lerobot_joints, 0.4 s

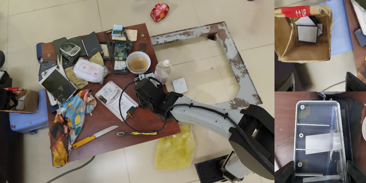R joints 37 107 60 -13 16 27, 368 -96 40, 54 6 -84, 10 -100 -1, 61. L joints 16 124 118 -78 2 32, 427 426 145, 11 0 -99, -28 -96 -3, 61. Camera 146 12 768, 31 -9 -95, -25 -97 1
{"right_j1.pos": 36.6, "right_j2.pos": 107.0, "right_j3.pos": 59.7, "right_j4.pos": -13.2, "right_j5.pos": 15.8, "right_j6.pos": 26.7, "right_grip.pos": 62, "left_j1.pos": 15.8, "left_j2.pos": 124.2, "left_j3.pos": 118.1, "left_j4.pos": -78.2, "left_j5.pos": 1.7, "left_j6.pos": 31.8, "left_grip.pos": 62}

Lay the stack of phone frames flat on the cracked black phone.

{"right_j1.pos": 36.2, "right_j2.pos": 106.5, "right_j3.pos": 61.1, "right_j4.pos": -15.9, "right_j5.pos": 16.1, "right_j6.pos": 26.5, "right_grip.pos": 80, "left_j1.pos": 15.8, "left_j2.pos": 124.2, "left_j3.pos": 118.1, "left_j4.pos": -78.1, "left_j5.pos": 1.7, "left_j6.pos": 31.8, "left_grip.pos": 62}
